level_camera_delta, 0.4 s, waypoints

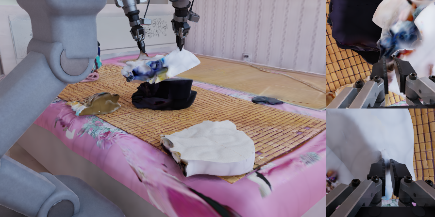R 68 179 1315, 0 93 36, 47 31 -83, 11. L -96 225 1533, 25 97 -2, 48 -15 -86, 10. Camera 497, 0 32 95, 100 0 0

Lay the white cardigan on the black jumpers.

R529488651506503500489 L525510653504500500490
